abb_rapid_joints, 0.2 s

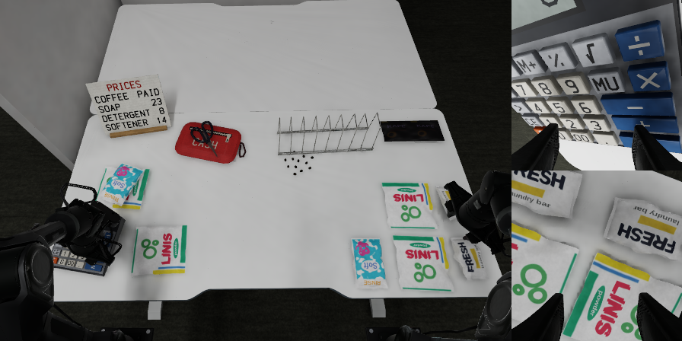R joints -26 89 -57 -11 54 51, 258 -470 143, 7 -21 -98, -94 -33 0, 51. L joints 13 101 -39 40 40 7, 224 451 45, -8 43 -90, -48 -81 -34, 52. Camera 14 -7 861, 48 2 -88, 0 -100 -2
T_ROB_R: MoveAbsJ [-25.5,89.2,-57.2,-11.4,54.3,51.0], vmax, fine, tool0;
T_ROB_R: g_MoveTo 51.4;
T_ROB_L: MoveAbsJ [12.5,100.9,-39.3,40.4,39.9,7.0], vmax, fine, tool0;
T_ROB_L: g_MoveTo 51.8;

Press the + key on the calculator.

T_ROB_R: g_MoveTo 52.0;
T_ROB_L: MoveAbsJ [12.7,96.0,-41.3,34.4,45.6,15.4], vmax, fine, tool0;
